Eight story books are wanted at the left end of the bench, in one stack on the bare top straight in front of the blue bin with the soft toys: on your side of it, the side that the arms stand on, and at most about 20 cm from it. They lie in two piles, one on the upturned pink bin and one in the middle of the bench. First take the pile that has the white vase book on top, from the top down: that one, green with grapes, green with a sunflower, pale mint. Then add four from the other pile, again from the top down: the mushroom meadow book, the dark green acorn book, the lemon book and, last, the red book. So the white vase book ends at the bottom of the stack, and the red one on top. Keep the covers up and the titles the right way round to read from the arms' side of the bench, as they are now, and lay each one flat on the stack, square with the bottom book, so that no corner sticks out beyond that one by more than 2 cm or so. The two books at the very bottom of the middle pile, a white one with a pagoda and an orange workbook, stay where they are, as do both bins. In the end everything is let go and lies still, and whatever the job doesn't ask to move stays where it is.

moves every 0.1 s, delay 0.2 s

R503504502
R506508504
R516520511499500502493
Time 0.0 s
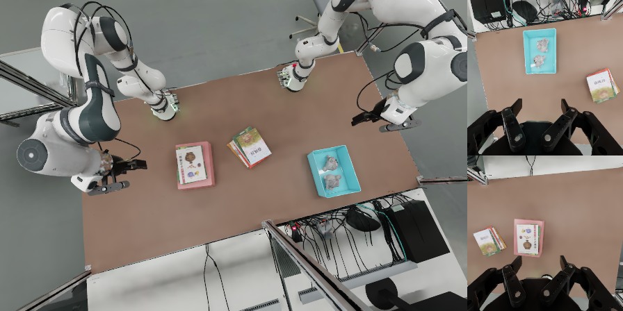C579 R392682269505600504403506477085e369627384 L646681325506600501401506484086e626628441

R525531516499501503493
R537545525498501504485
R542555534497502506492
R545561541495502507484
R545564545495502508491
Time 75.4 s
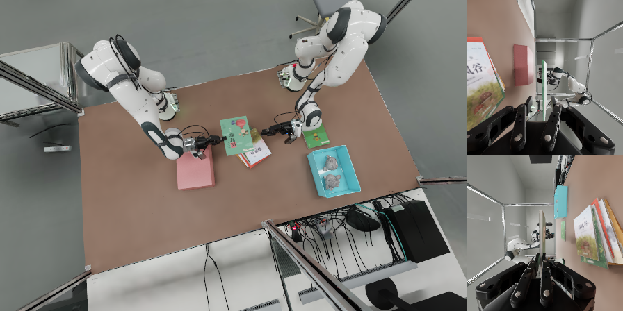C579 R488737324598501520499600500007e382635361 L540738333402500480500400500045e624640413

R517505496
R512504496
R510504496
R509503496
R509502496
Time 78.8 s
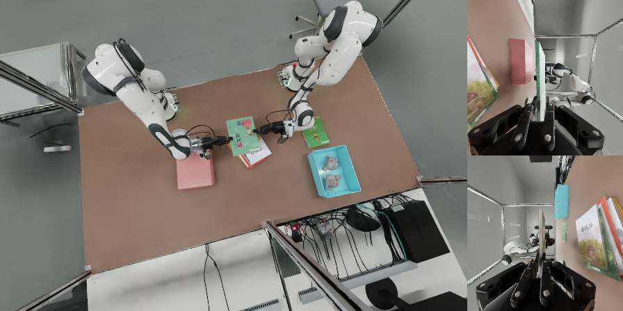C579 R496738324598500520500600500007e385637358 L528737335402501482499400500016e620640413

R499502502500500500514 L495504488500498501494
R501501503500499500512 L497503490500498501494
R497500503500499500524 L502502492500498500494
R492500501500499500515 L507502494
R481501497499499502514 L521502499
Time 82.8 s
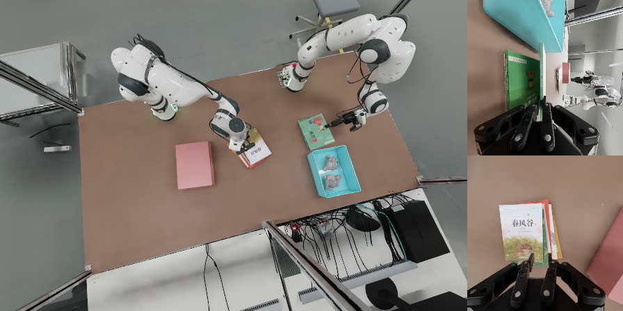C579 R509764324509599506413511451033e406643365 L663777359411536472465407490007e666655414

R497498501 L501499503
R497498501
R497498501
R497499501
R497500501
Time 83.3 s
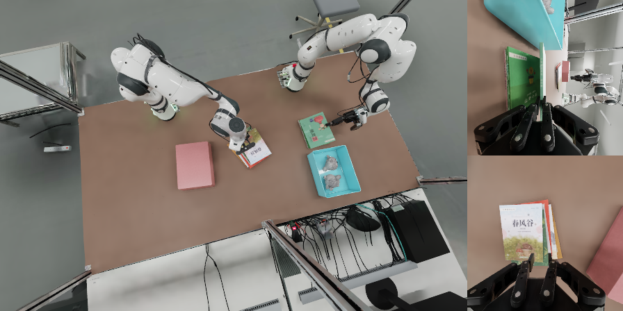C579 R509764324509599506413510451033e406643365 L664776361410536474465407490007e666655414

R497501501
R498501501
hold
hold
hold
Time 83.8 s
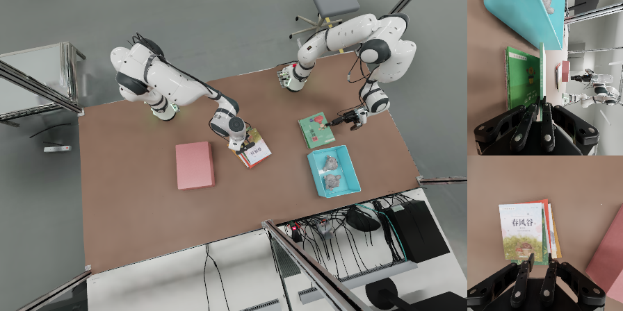C579 R508764324508599506414510451033e406642365 L664776362410536474465407490007e666655414

hold
L499501500
L499502501
R503504498 L499504503
R504507497 L499506505
R509515493 L499508506500501500494
R515524489 L500509507
R521533485 L501509506
R527539482 L502508504
R531542481 L503506502501499497514
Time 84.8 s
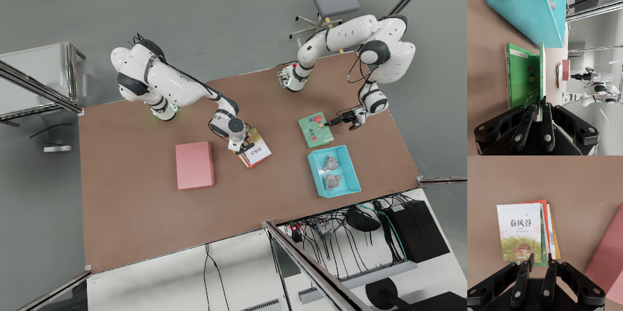C579 R507766323508600505413510451033e407643364 L663778363410536475466407490007e667656414

R533542480 L503505501501499495514
R530538482 L502505500502499493531
R526534485 L500505500503499491521
R521529489 L499508501504500488524
R517525492 L498510502505499485512
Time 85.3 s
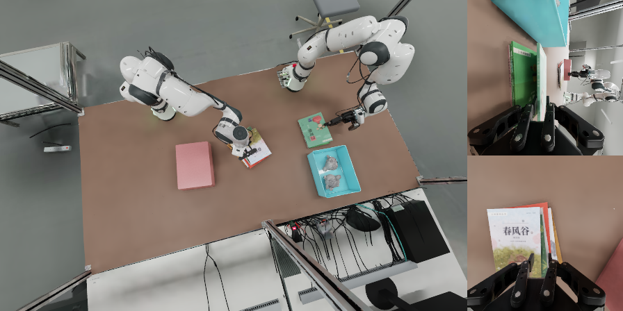C579 R513778318508600506413510451033e414651358 L664781363411537475464407490027e666656413

R514521494 L501511504505498484508
R512519495 L503510507506498483500
R511517496 L511505511505497487500
R511516496 L517500513504497491500
R511515496 L522494514504496495500
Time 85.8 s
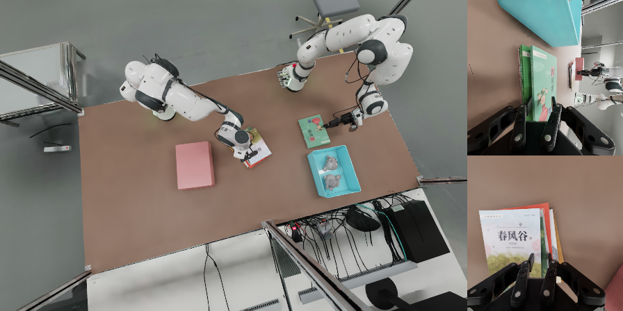C579 R515784317508599506414510451033e417656356 L665787362417552479450414489045e663654412

R511514496 L524491514503496496500
R510513496 L521480510503496497500
R510513495 L517469506502497498500
R510513495 L512457504502497499500
R510513495 L508451502502497499500
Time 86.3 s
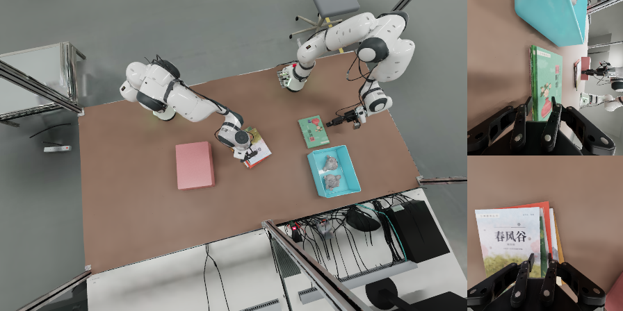C579 R515786317508599506414510451033e418657355 L672786366420557479445418487045e662651414

R511512496 L505457502502497499500
R511511496 L503465503502497500500
R511510496 L500478504503496500500
R510510496 L499488505503496500500
R510509496 L498494506503496500500
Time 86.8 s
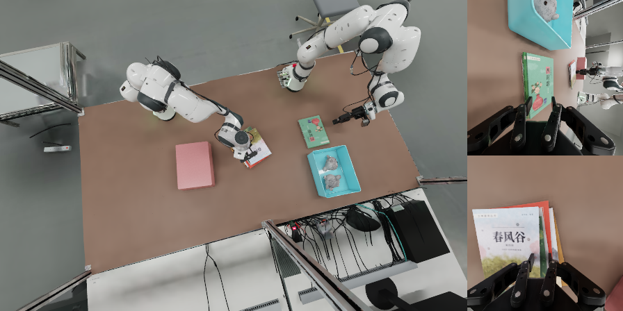C579 R515788317508599506414510451033e418658355 L675772365420557479444418488045e659646420

R509509496 L497496506503497500500
R507507497 L497496506503497500500
R504504498 L498496506503497500500
R500504500 L498495505502497500500
R498504501 L499495503
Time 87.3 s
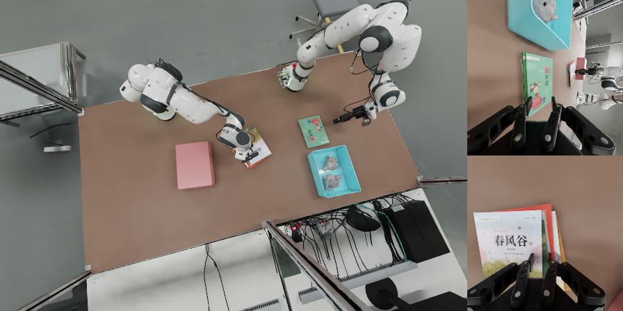C579 R518789315509599505414511451033e420660354 L675771366420557479445418487045e659645421

R497504501 L500497502
R497504501
R497504501
R497504501 L501503499
R497504501 L501503498
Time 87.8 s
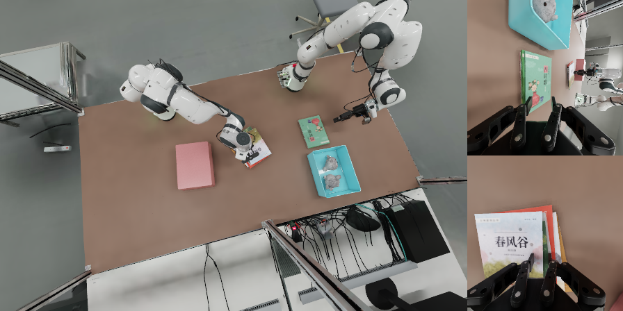C579 R518789315509599505414511451033e420661354 L675769367421557478446418484045e658643422

R497504501 L500503498
R497504501 L500502498
R497504501 L500502498
R497504501 L499502498
R497504501 L499502498
R497504501 L500502499
R497504501
R497504501
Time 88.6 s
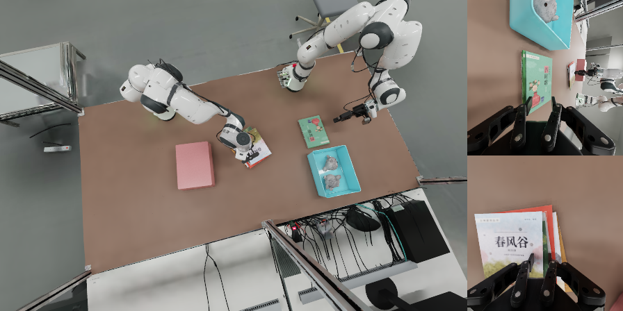C579 R518789315509599505414511451033e420661354 L675770367421557478445418484045e657643423

R497504501
R498501502 L495502499
R498498503 L489502498
R498497503 L472502495500498500500
R498497504 L456502492500496500500
R498497504 L434499487499494501500
R498497504 L418495484498492501500
R500497505 L408492484498491501500
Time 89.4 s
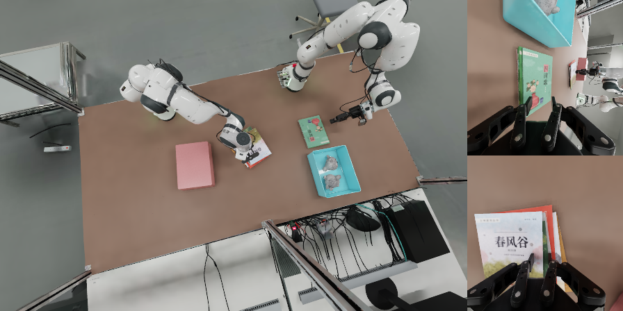C579 R518789315509599505414511451033e420661354 L668773366421558479445418483045e655642422

R502497506 L403491486498490501500
R504497507 L403490487498490500500
R507497508 L404491488498490500500
R509497509 L406491488498490500500
R510497509 L407492488498490501500
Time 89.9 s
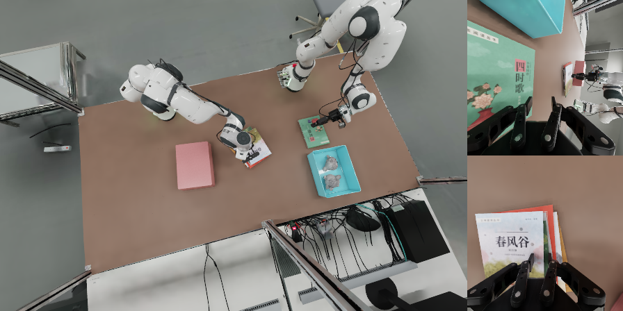C579 R519789316509599505413511451033e420661355 L633774359422556473447417480045e643636426

R510497509 L409493488498490500500
R510497509 L410494488498491500500
R511497510 L417497487497493500500
R513497510 L424500486497494500500
R513497510 L438506484496495500500
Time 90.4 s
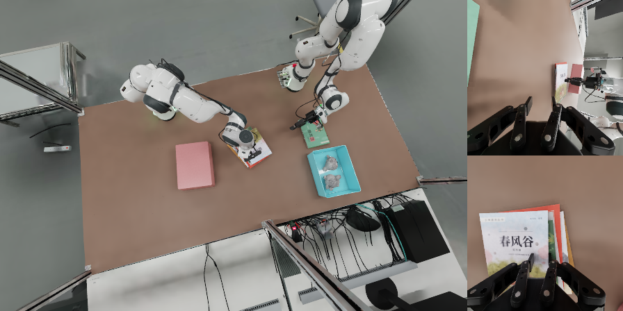C579 R522789318509599505413511451033e422662355 L596775353425556465451417473045e630632428

R514497510 L449513482496496500500
R513497510 L461523478497497500500
R513497510 L468531473497498500500
R510497508 L474534471497498500500
R508497507 L478535472498498500500
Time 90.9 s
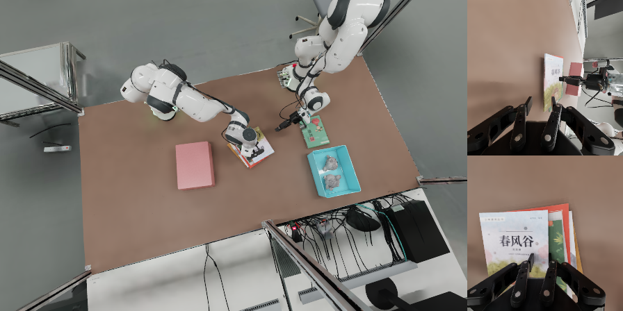C579 R526789320509599505413510451034e424664356 L573777351426556461452417472045e622634425

R505497506 L484530476
R503497505 L489524480
R502497504 L494517483497498500500
R502497504 L497512485496498500500
R502497504 L498509487496498500500
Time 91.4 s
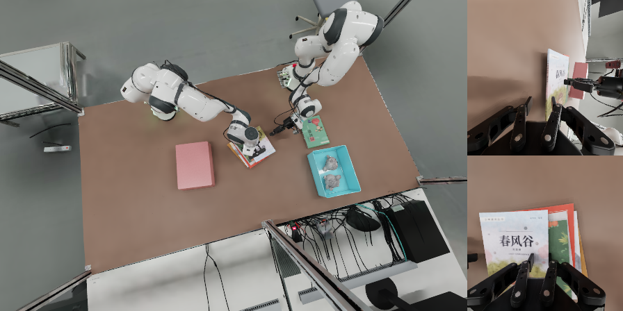C579 R529789322509599505413510451034e425665357 L566788347426556462452417471045e621641412

R501497504 L499507487496498500500
R501497503 L499507487496498500500
R500497503 L499506487496498500500
R500497502 L499506487496498500500
R500497501 L499505487497498500500
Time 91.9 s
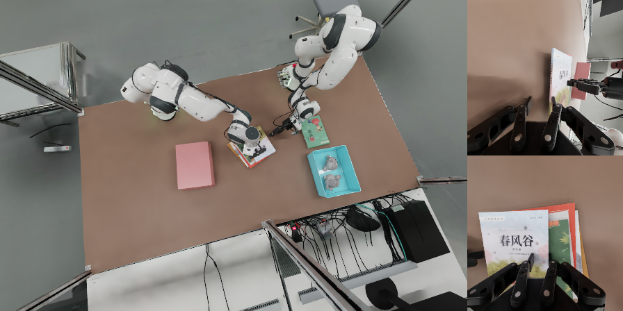C579 R529789322509600505414510451034e426665357 L566791346426556462452417471045e621643409

R500497501 L499503487497498500500
R500497501 L500503488497498500500
R500497500 L500503489497498500500
R500497500 L500503489497498500500
R500497500 L500503490497499500500
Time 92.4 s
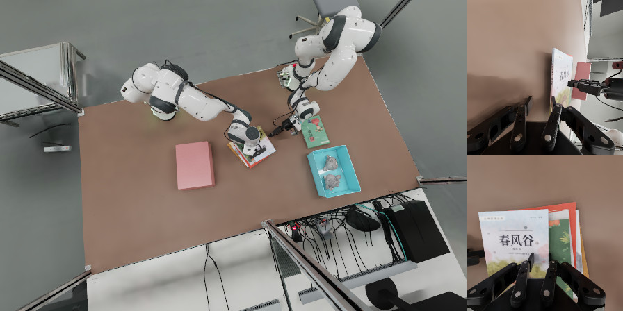C579 R529789322508600505414510451034e426666357 L565792346427556461452417471045e621644408

R500498500 L500503493
R499498500 L500503495
R499498500 L500503497
R499498500 L501503499
R499498500 L501503500
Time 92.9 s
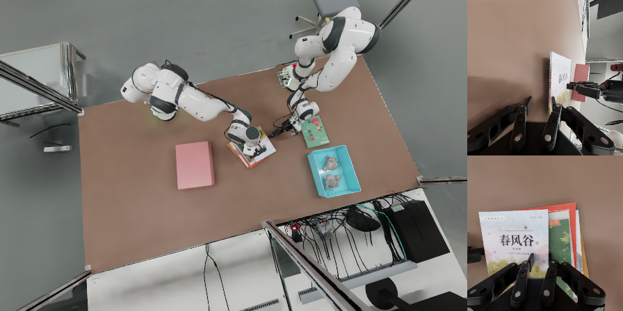C579 R529789322508600505414510451034e426666357 L565792343427555459452416473045e621645407

L501503501
L501503501
L501503501
L501503501
L501503501
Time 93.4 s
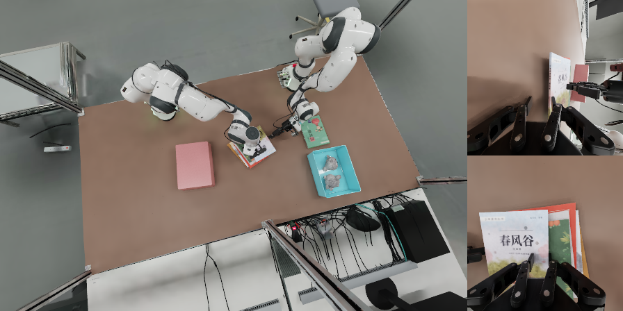C579 R529789322509599505413510451034e426665357 L565791343427554459452416473045e621645407

L501503501
L501503501
L501503501
R498501501 L500502501
R498502501 L500501500
R498503501 L498497500
R498504501 L497494499
R499504501 L493493497
R499504501 L490492495
R499504501 L486492492
R499504501 L484492491
R499504501 L482492490
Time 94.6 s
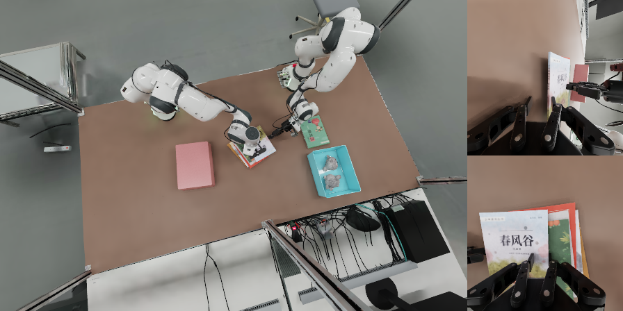C579 R529788322509599506413510451034e425665357 L564791342427554459452416474045e620645407

R500503500 L482492490
R500502500 L482492491
R501501499 L482492491
R501501499 L485492492
R501501499 L489492494
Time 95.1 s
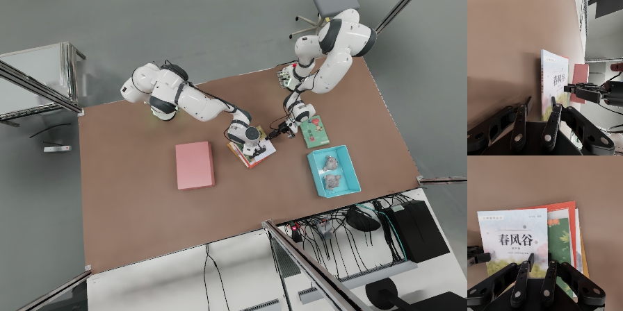C579 R529789323508599506413510451034e425665357 L558791339427555459452416475045e618646406

R501498499 L493491496
R500495499 L495491498
R496485499 L496484499501498503500
R492475498 L496477499500498505500
R482465500 L496467499497499509500
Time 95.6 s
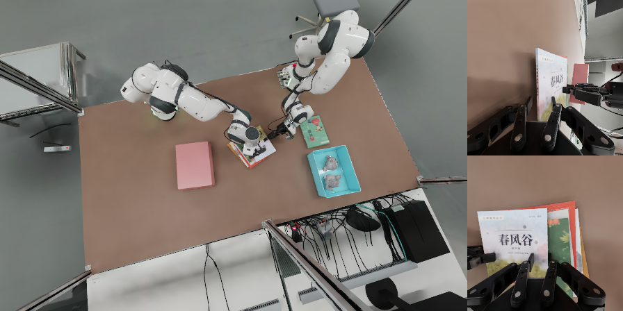C579 R529789323508599506413510451034e425665357 L556791337427554459452416475045e617647405

R472459503 L496457500495499513500
R462457506 L500453502494499515485
R457457509 L504452506493499515485
R456459510 L504458508494500511476
R457462510 L504465510496501508489
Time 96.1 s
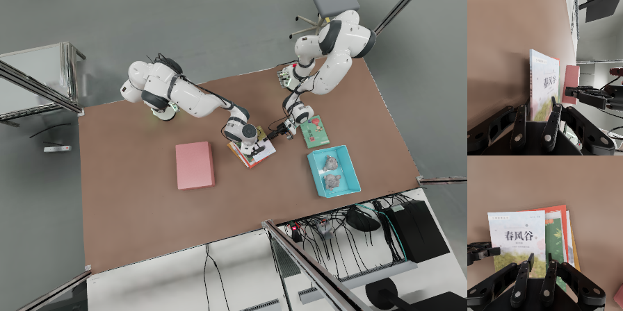C579 R524779322510599505413511452034e420657359 L554786335422545455461411478038e618647405

R463467509 L502470511498502504477
R468472508 L501473511498502503486
R476479507 L503467513498503502480
R482485505 L507462515499503502491
R488490504 L520458519500503501492
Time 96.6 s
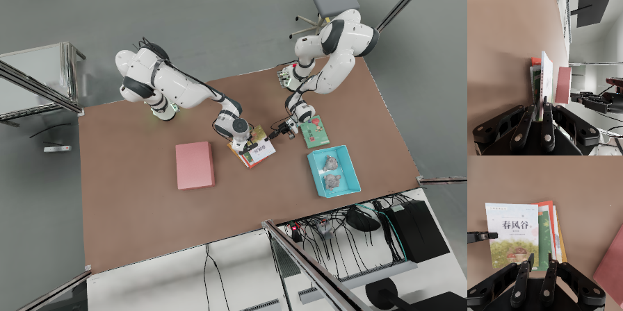C579 R513767324510599505413511451034e410646364 L555782334420537453468407481009e621646406

R492493502 L531454524501503501493
R495494502 L550456528502504501494
R497494501 L563457529502505502495
R497494501 L574461530502506503495
R497494501 L581466530502507503495
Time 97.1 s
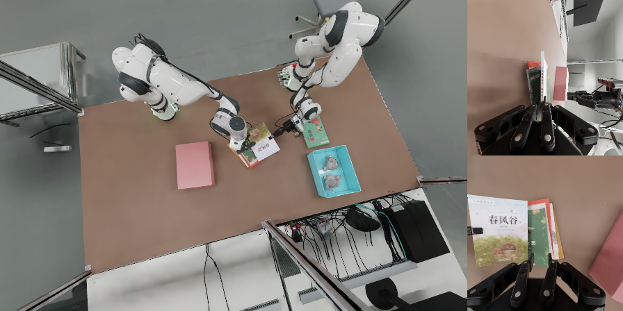C579 R509765325509599505413510451034e407643366 L563775337419538454466407484006e624641412

R497494500 L583470531502507504495
R498495500 L583472530502507504495
R498497500 L580474529502507504495
L579474527503508503495
L578475523503508503495
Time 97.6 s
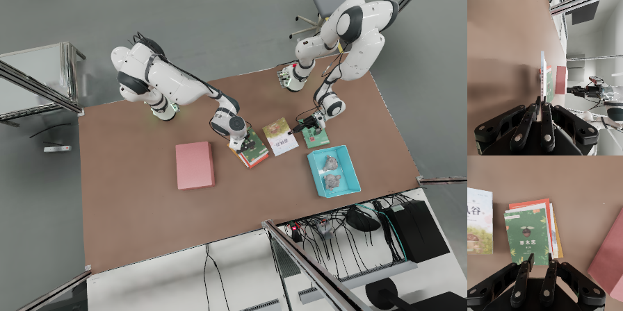C579 R509764325509599506413510451034e407642366 L596770344416537461465407487006e635637419

L579477520503509503495
L576483519503508503495
L574489519504508503495
L566496518505507503495
L560500518505507503495
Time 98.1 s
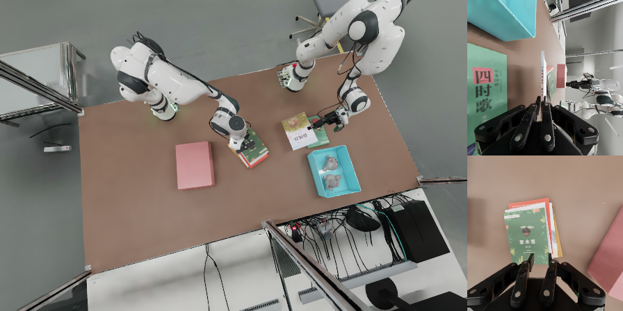C579 R508764326509599506414510451034e406642366 L629766351413537466464407491006e646639422

L551505517505506503495
L545508517505505503495
L539510517504504503495
L536510518503504503495
L531507517502504503495
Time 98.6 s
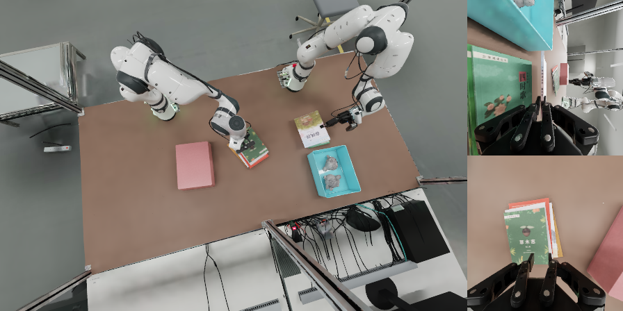C579 R508764326509599506414510451034e406642366 L652770356412538470464407491006e657646417

L527503516502504503495
L520498513502504503495
L513494512501504503495
L507489510501504502495
L502486510501504502495
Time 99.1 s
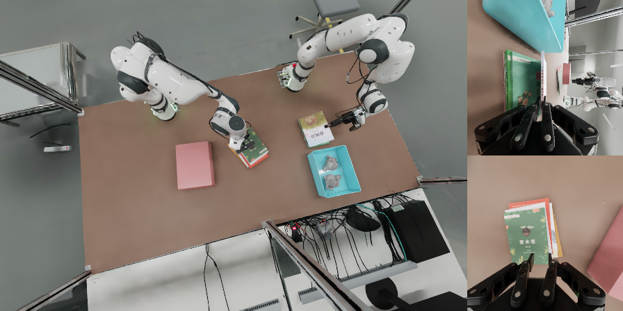C579 R508764326509599506414510451034e406642366 L663778359412537471464407490006e664654413

L500485510502504502495
L499484510502503502495
L499484510502503502495
L499484510502503502495
L500485508502502502495
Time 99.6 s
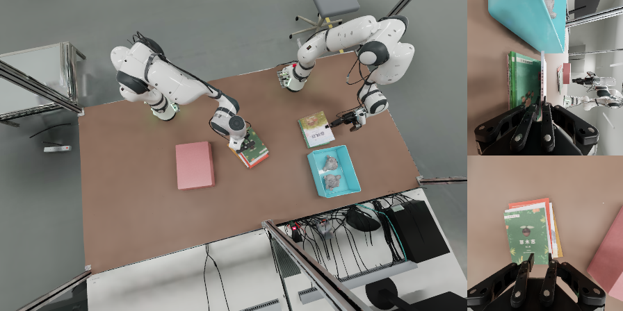C579 R508764326509599506414510451034e406642366 L664778359412537471464407491006e666656413

L500487504
L499490501
L498493499
L497497499
L496499500
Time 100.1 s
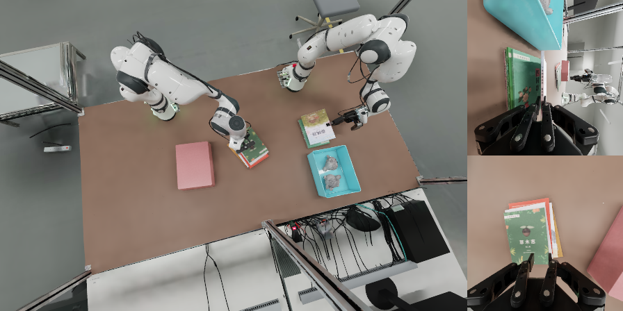C579 R508764326509599506414510451034e406642366 L665775362410536474466407491006e666655414

L497502501
L497502502
L498502502
L499502501
hold
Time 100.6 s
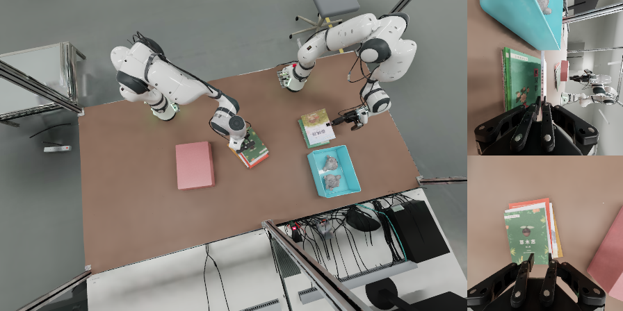C579 R509764325509599506414510451034e406642366 L664774361410535474466406490006e666654415

hold
hold
hold
hold
hold
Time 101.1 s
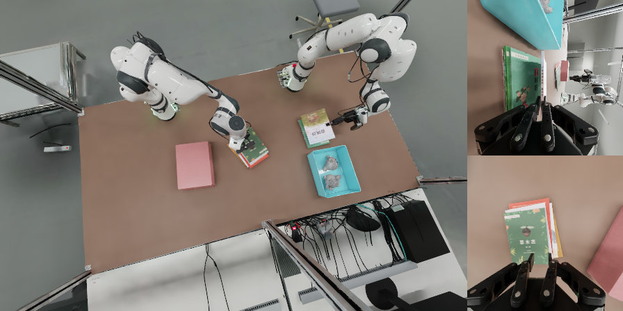C579 R509764325509599506414510451034e406642366 L664775362410535474466406489006e666654415

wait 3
R501504499 L500501499
R502508497499499501500 L500502498
R503517493499498501500 L499505496499498500495
R504525489499497501500 L498508494499497500495
R505533486499495501500 L497511492499496500495
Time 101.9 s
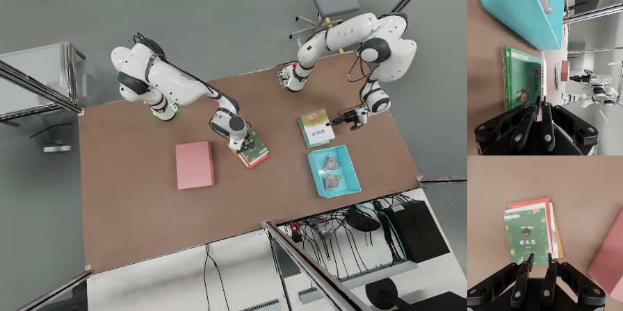C579 R509765325509599506414511451034e407643365 L664775361410536474466407489006e665654415

R505537483498495501500 L497511491499496500495
R506538483498494501500 L498511492499497500514
R506537482497494501500 L500510493
R505532485497494501500 L500509494500498498517
R503527487497495501500 L500510494500498496507
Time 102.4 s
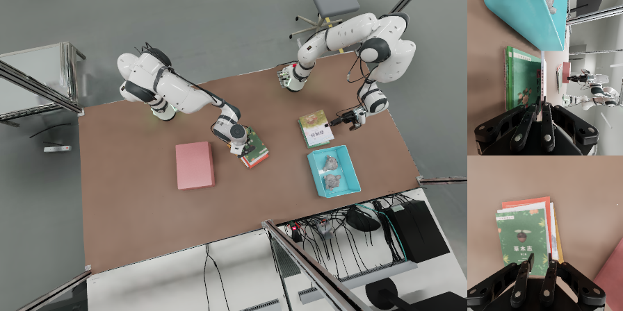C579 R511776322509599508415512448034e412649360 L663777361411537473465407488011e665654415

R501522491496496501500 L499511494501498494519
R500517493496497502500 L498509494501498493517
R499513495496497502500 L498511494502499489522
R499510496496498502500 L499513495504499486510
R499508496496498502500 L505512497504499486506
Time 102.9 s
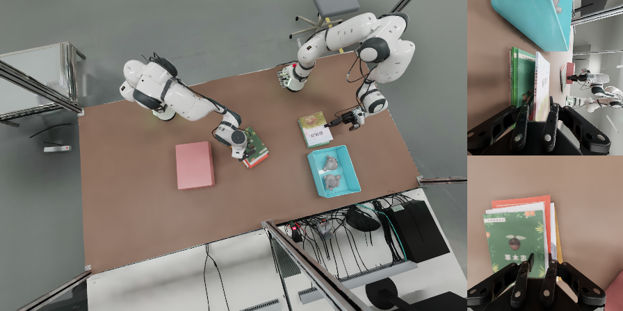C579 R512786319509599509417513446034e416655356 L663780360414543473460410486038e664653414

R499507496496498502500 L510510501505499487500
R499506496496498502500 L519506505504498492500
R499505496496498502500 L525503508503499495500
R499503497496498502500 L529500510503499498500
R499502497496498502500 L530499510
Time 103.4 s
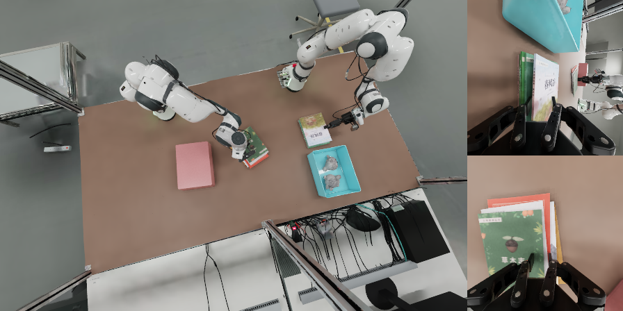C579 R512789319509599509417513446034e417657355 L666784359421556473447417484046e660649415

R499501497496498502500 L527487507
R499501497496498502500 L523476505
R499501498497499501500 L511467503
L501461501
R500500500 L478467501502499501500
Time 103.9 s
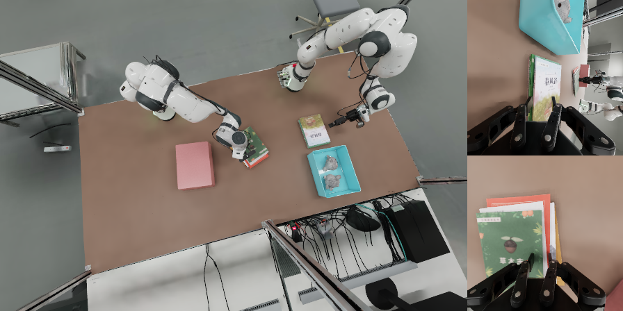C579 R512790318508599507418511444034e417657355 L673781362423557472445418482046e660648418

R501500501 L457475502502497501500
R503500503 L431488503502496501500
R505500504 L414497500502493501500
R507500505 L405502498502491501500
R509500506 L403503499502491500500
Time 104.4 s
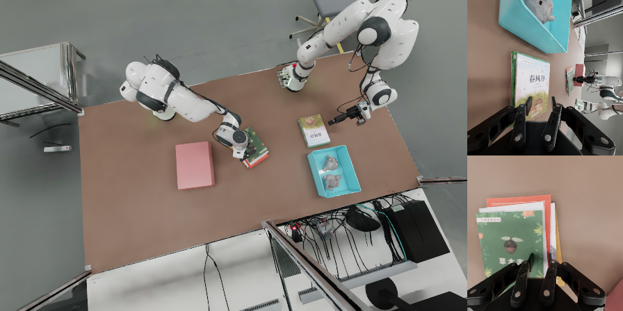C579 R512790319508600506418510444034e418657356 L662771362423556471447417482046e653640425

R510501506 L405502500501491500500
R511501506 L408500499501491500500
R511501506 L409500498500491500500
R511500507 L410500498499492499500
R511500508 L410501497498492499500
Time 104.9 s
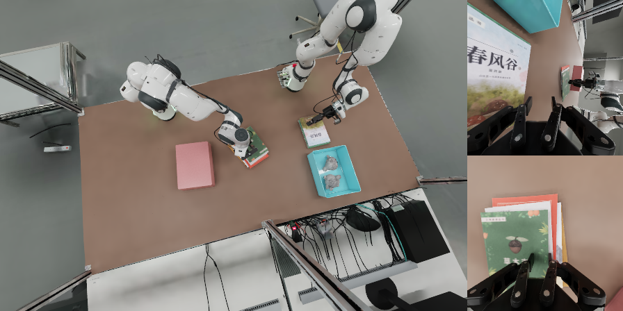C579 R515790321508599505418510444034e419658356 L625773361425555464451417475046e639632432

R511500508 L411501497498493499500
R511500508 L414502495498494500500
R510500508 L417502492498494500500
R510500508 L427507487498495500500
R510500509 L435511484498496500500
